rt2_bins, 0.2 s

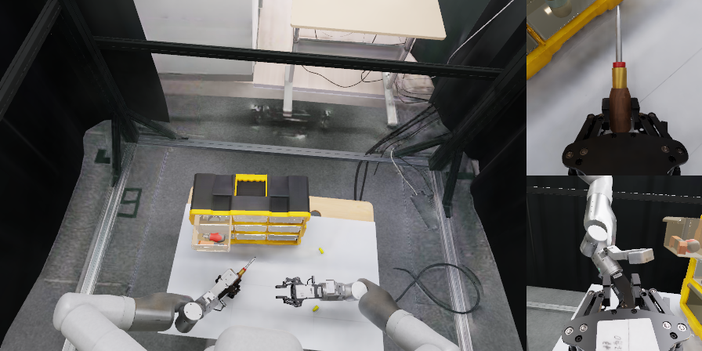R 271 -44 219, -15 96 24, 99 13 10, 24. L 328 119 50, 65 -44 -62, -61 -79 -8, 24. Camera 56 15 1346, 48 3 -87, 10 -99 2

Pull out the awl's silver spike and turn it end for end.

0 127 127 128 128 128 126 167 135 111 127 122 114 123 255
